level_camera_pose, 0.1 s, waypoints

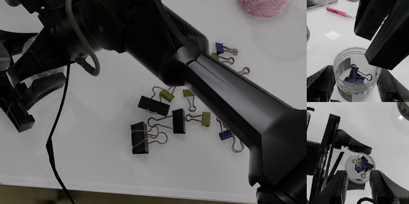R -95 766 341, -42 88 19, 71 19 68, 28. L -109 825 348, 78 41 47, 52 -2 -85, 50. Camera 853, 5 94 33, 100 -5 0
R476691335458588519571519568028 L473706337578541547552498415050

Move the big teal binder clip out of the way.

R498691331468594514582520554031 L473706337579540547552498414044
